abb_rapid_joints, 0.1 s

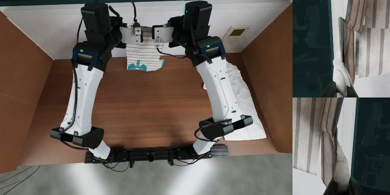R joints 17 111 132 -42 -1 -87, 521 -81 452, 88 30 -37, 37 5 93, 11. L joints -17 108 129 -41 1 86, 513 100 468, 90 -29 -33, -34 1 -94, 12. Camera 62 26 804, 37 -1 -93, -4 -100 -1
T_ROB_R: MoveAbsJ [17.0,110.8,131.6,-42.2,-1.4,-86.6], vmax, fine, tool0;
T_ROB_R: g_MoveTo 11.3;
T_ROB_L: MoveAbsJ [-17.3,108.3,129.0,-40.7,0.8,86.0], vmax, fine, tool0;
T_ROB_L: g_MoveTo 11.5;

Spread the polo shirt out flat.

T_ROB_R: MoveAbsJ [18.1,106.4,130.4,-50.6,-1.7,-82.8], vmax, fine, tool0;
T_ROB_R: g_MoveTo 0.0;
T_ROB_L: MoveAbsJ [-18.7,105.4,127.7,-49.6,0.6,82.4], vmax, fine, tool0;
T_ROB_L: g_MoveTo 0.0;
